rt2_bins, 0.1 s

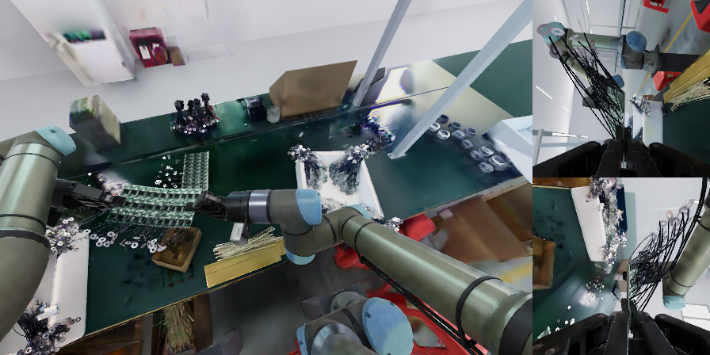R 401 115 311, 41 88 -24, 11 22 97, 3. L 489 300 297, -43 -90 -8, 4 8 -100, 3. Camera 151 -2 779, 49 -18 -85, -33 -94 0

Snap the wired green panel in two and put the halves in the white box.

0 127 127 130 123 131 128 255 129 130 130 132 126 128 254
